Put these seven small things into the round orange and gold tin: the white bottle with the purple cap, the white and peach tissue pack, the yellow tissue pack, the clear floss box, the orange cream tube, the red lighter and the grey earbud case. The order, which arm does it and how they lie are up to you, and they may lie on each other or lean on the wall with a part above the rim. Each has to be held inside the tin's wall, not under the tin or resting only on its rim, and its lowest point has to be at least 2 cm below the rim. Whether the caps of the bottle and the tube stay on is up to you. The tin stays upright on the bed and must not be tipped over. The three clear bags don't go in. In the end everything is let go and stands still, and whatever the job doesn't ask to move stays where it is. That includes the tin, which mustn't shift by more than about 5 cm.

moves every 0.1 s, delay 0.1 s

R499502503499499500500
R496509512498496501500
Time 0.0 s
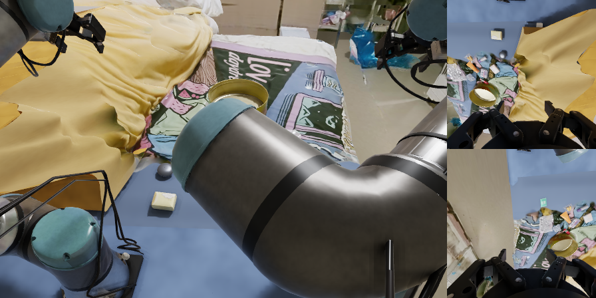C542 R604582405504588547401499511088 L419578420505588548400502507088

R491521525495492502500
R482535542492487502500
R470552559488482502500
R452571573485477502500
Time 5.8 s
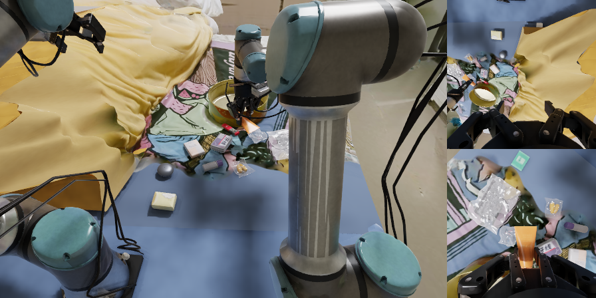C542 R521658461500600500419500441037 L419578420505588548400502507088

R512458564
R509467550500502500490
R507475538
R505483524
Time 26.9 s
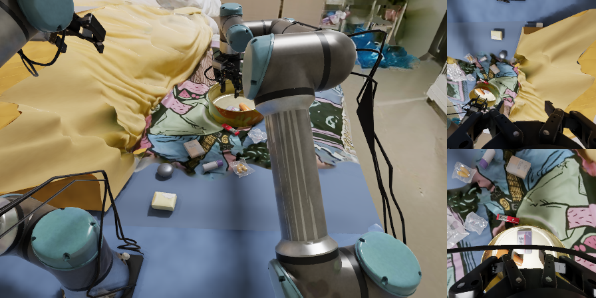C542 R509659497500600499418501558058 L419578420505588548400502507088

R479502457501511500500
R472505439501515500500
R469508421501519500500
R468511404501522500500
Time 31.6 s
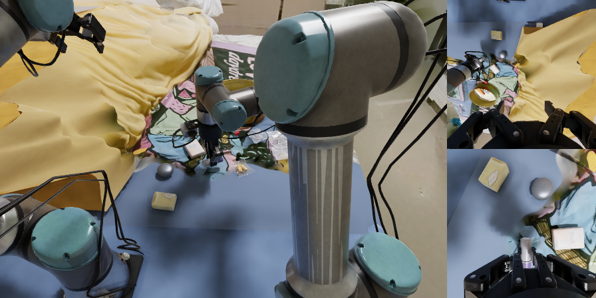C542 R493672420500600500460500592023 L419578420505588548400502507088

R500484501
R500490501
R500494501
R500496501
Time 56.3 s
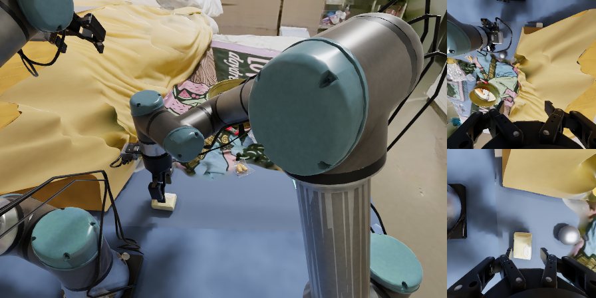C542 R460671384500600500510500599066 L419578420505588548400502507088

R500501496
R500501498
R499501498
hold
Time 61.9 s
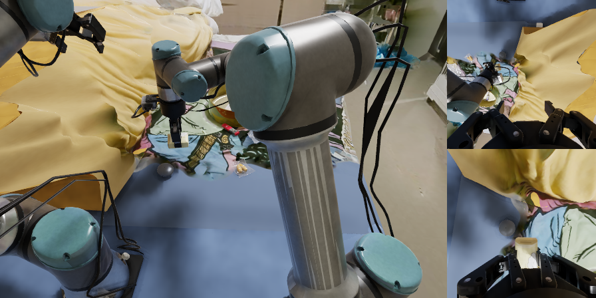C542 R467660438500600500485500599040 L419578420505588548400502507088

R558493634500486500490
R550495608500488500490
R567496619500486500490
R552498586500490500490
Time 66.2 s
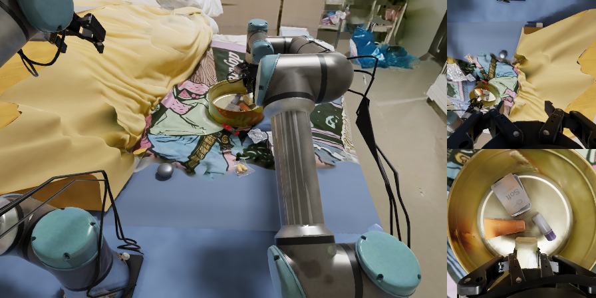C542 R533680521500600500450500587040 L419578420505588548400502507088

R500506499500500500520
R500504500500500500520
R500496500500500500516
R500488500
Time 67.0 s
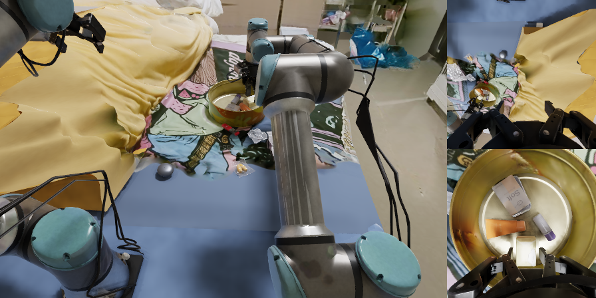C542 R533673520500600500450500587060 L419578420505588548400502507088

R500446500500500500516
R500456500500500500516
R500470500
R500481500
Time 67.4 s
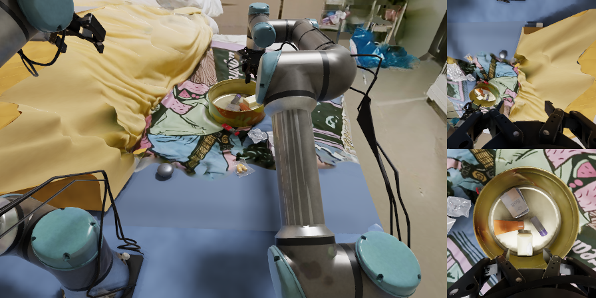C542 R533662520500600499450501587076 L419578420505588548400502507088

R500488500
R500492501
R500495501
R500497501
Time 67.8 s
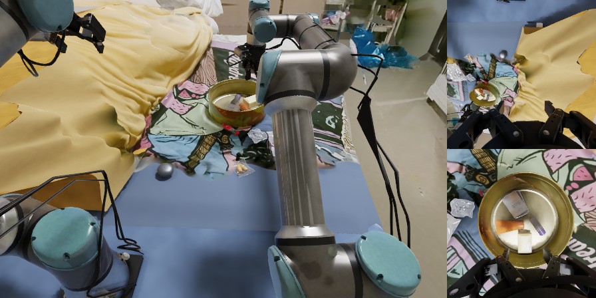C542 R533660520500600499450501587076 L419578420505588548400502507088

R500500500
hold
hold
R500503500
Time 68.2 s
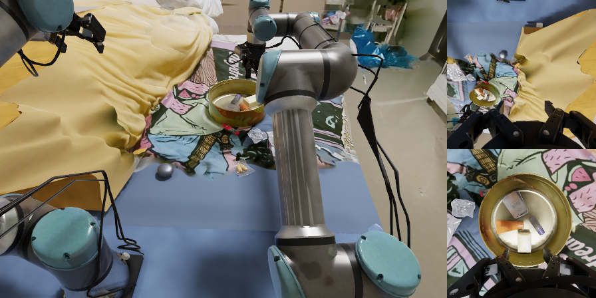C542 R533659521500600500450500587076 L419578420505588548400502507088

R500503500
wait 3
R495501497
R479502489
R456503476
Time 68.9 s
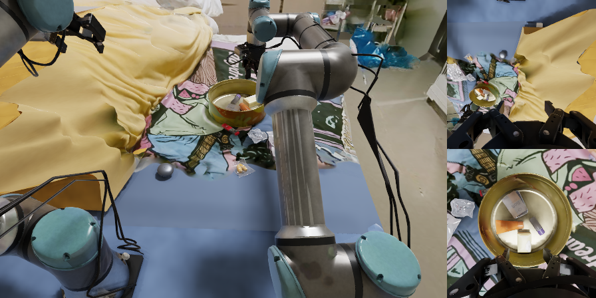C542 R532661520500600499450501587076 L419578420505588548400502507088

R427503458
R401502438
R381505416501499500500
R403504428
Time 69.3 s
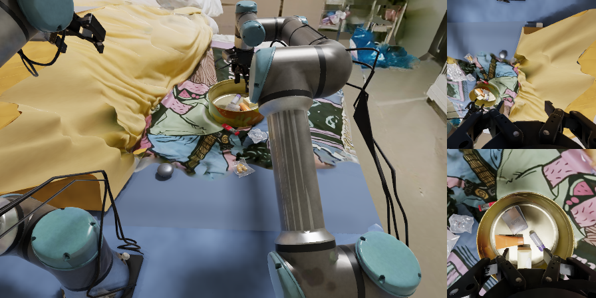C542 R511662507500600499450501587076 L419578420505588548400502507088

R396506410
R426504432
R415506410
R409508388500499500500
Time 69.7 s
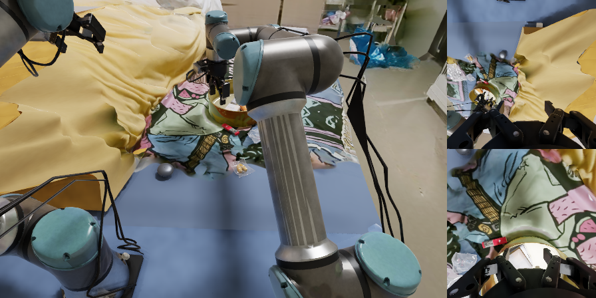C542 R490664488500600500449500586076 L419578420505588548400502507088

R426507405
R423509384
R446506413
R444509395
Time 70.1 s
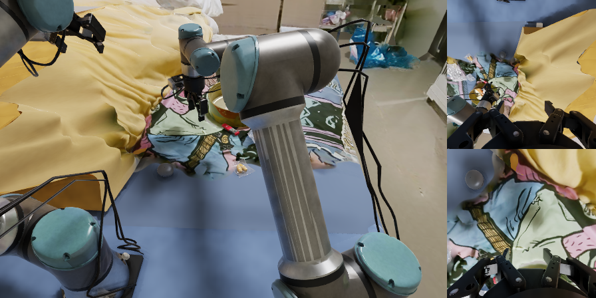C542 R472666463500600499449501586076 L419578420505588548400502507088

R447510382
R459508403
R462509395500499500500
R470509398
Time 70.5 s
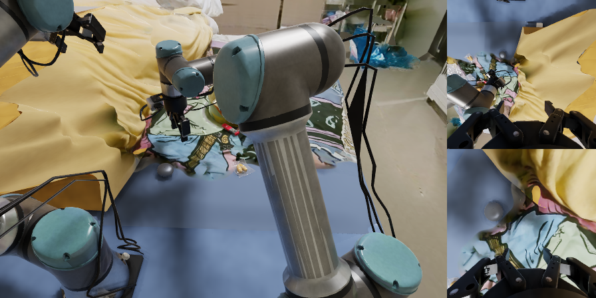C542 R462668441500600499449501586076 L419578420505588548400502507088

R475509404
R482507422
R489504447
R494502468
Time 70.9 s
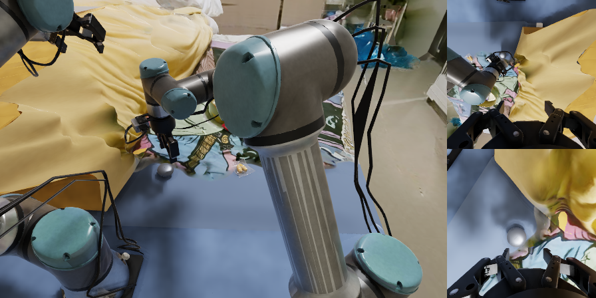C542 R456671420500600499448501586076 L419578420505588548400502507088

R496500483
R498499492
R498499496
R499498498
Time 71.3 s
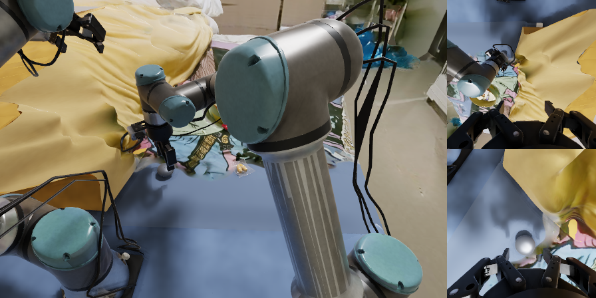C542 R456671416500600499448501586076 L419578420505588548400502507088

R499498499
hold
hold
hold
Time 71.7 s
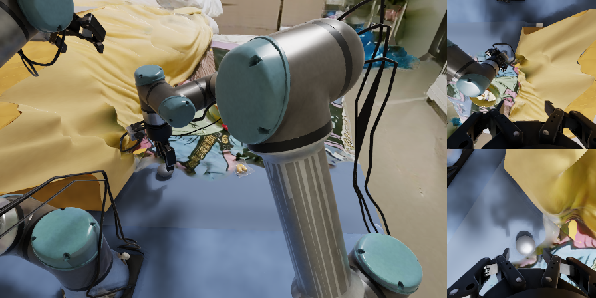C542 R456671415500600500448500585076 L419578420505588548400502507088

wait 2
R499506500
R498511500500499500500
R497516499
R497521498
R497523498
R497524498500498500500
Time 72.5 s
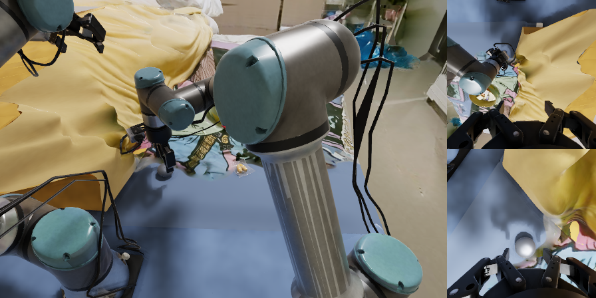C542 R455675415500600500448500585076 L419578420505588548400502507088

R498521498
R499519499
R500514499
R500511499
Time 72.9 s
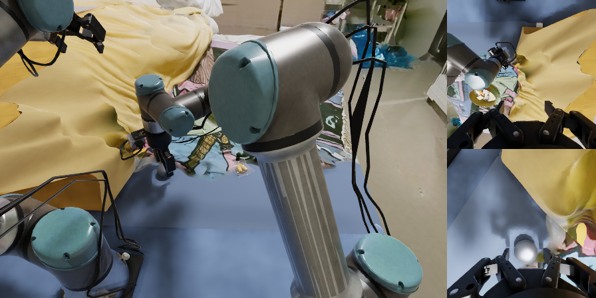C542 R454678415500600500446500584076 L419578420505588548400502507088

R500508499500500500460
R500506499500500500460
R500504499500500500460
R500503499
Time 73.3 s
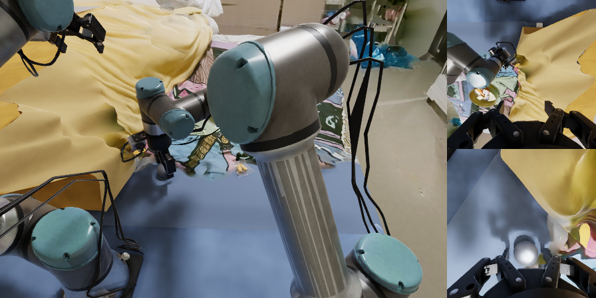C542 R454680415500600500446500584061 L419578420505588548400502507088

R501503499500500500460
R501502499500500500460
R501496499500500500460
R501490499500500499460
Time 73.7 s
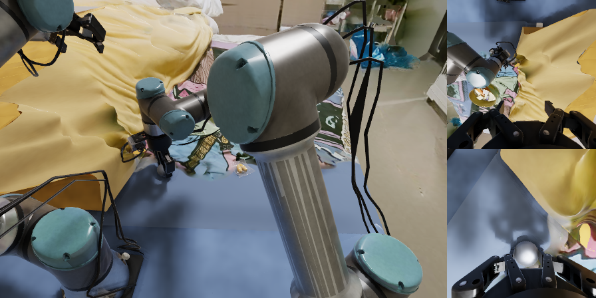C542 R454680415500600500446499584053 L419578420505588548400502507088

R501475499
R500460500
R499450502
R500445501
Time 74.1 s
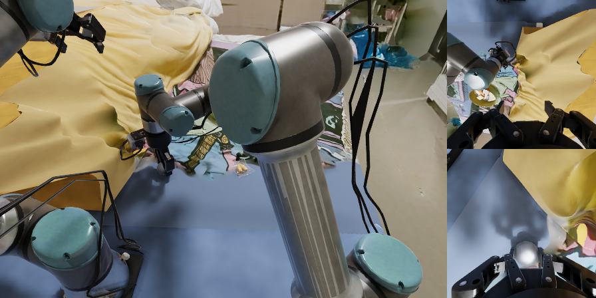C542 R454674415500600500446500584053 L419578420505588548400502507088

R500453501
R500461501
R500474501
R500483501
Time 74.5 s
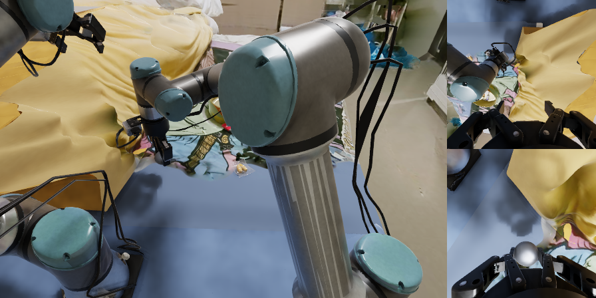C542 R454663415501600500446500584053 L419578420505588548400502507088

R500490501
R500494501
R500496501
R500497501
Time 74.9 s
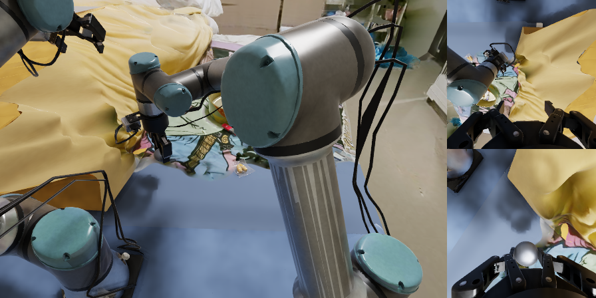C542 R454662415501600500446500584053 L419578420505588548400502507088

R500497501
hold
hold
hold
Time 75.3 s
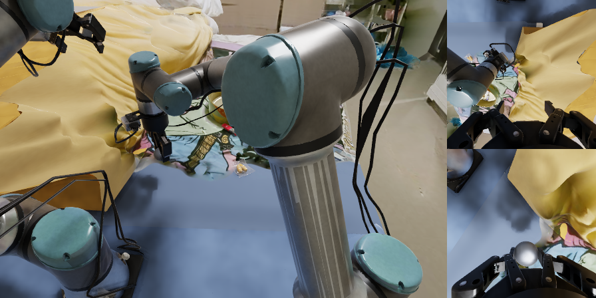C542 R454661415500600500446500584053 L419578420505588548400502507088

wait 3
R501501506
R505499524
R511498552
R522497585499501500490
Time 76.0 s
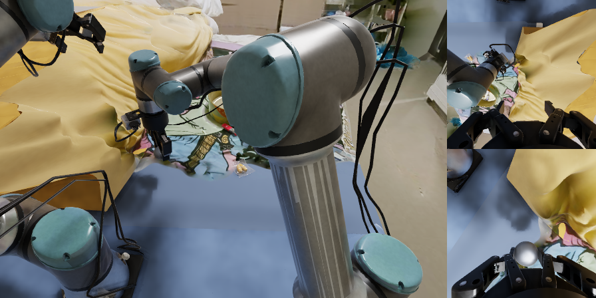C542 R455660418500600501446500584053 L419578420505588548400502507088

R536496617
R533497600
R548498618499502500490
R565499632
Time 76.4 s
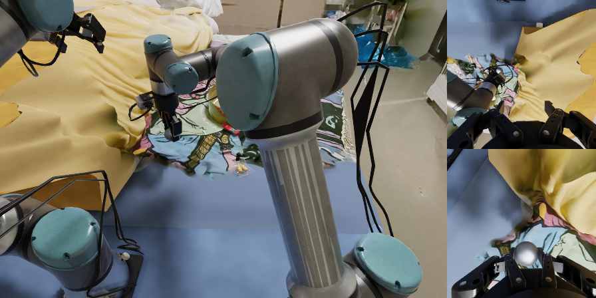C542 R463659446500600500447500585053 L419578420505588548400502507088

R556500608
R576501622
R560501589
R580503603500501500490
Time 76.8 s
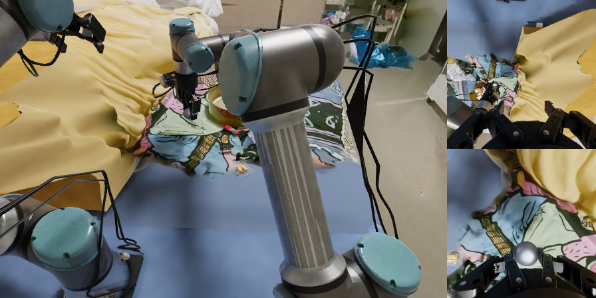C542 R477659471500600500448500585053 L419578420505588548400502507088

R600504612
R585504590
R600506594500502500490
R575506566
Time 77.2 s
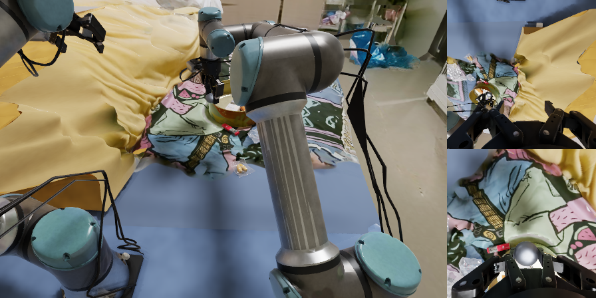C542 R500659497500600500449500586053 L419578420505588548400502507088

R587507567
R591507564
R591508558
R577507546
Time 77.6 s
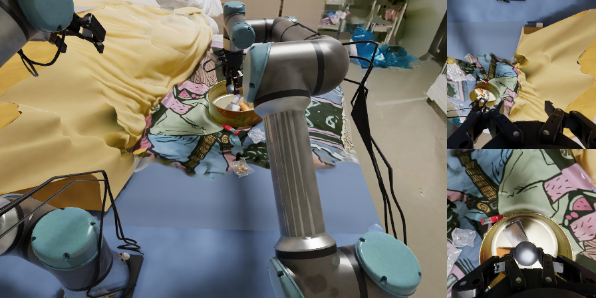C542 R517660511500600500449500586053 L419578420505588548400502507088

R554506531
R533505518
R518504509
R509503504
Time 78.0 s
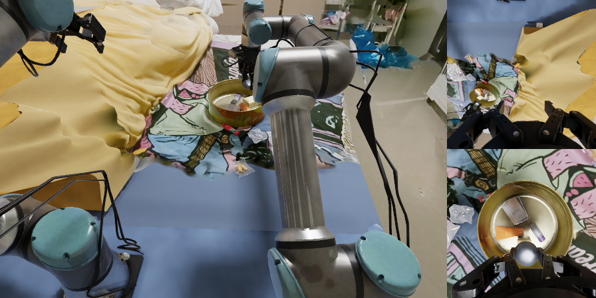C542 R530661519500600500449500586053 L419578420505588548400502507088

R505503502
R503502501
R501502500
hold
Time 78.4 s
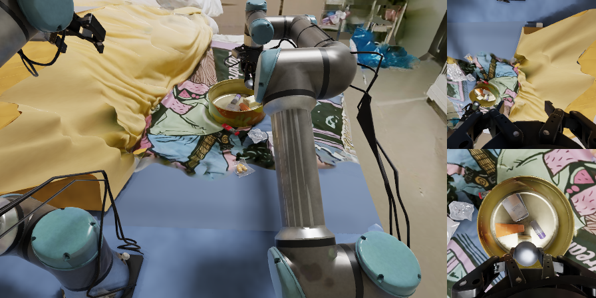C542 R531661519500600500450500586053 L419578420505588548400502507088

hold
hold
hold
hold
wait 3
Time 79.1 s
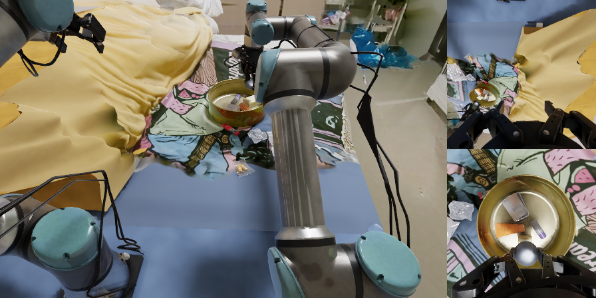C542 R531662519500600500450500586053 L419578420505588548400502507088

R499498500
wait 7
R500505500
R501510501
R501514501
R501519501
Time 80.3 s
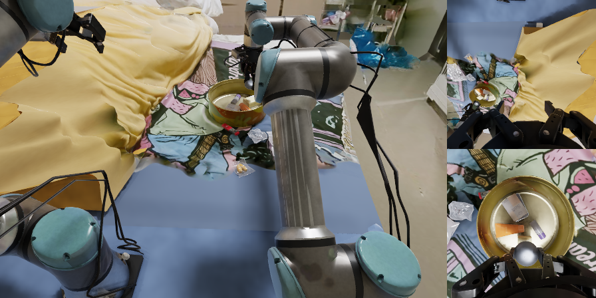C542 R531662519500600500450500586053 L419578420505588548400502507088

R501522500
R501524500
R501524500
R501524500
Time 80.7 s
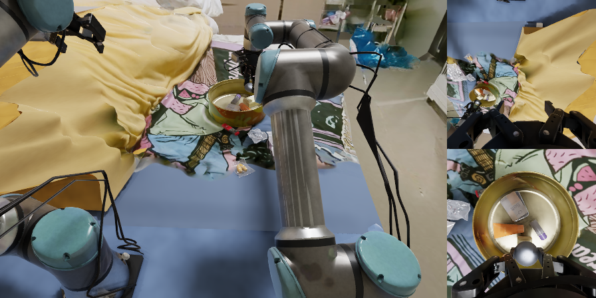C542 R531667519500600500449500586053 L419578420505588548400502507088

R502524500
R502524500
R502522500
R502520500
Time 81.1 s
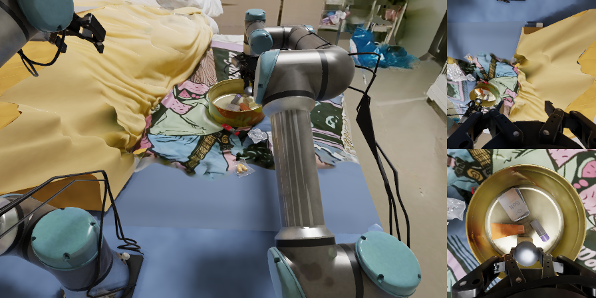C542 R531671519500600500449500586053 L419578420505588548400502507088

R501516500499501500515
R501513500499501500515
R501510500499501500515
R501507500500500500515
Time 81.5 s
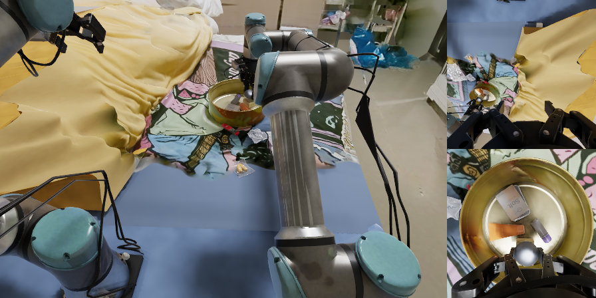C542 R531674519500600500450500586055 L419578420505588548400502507088

R501501500500500500512
R501495500
R501484499
R501473499
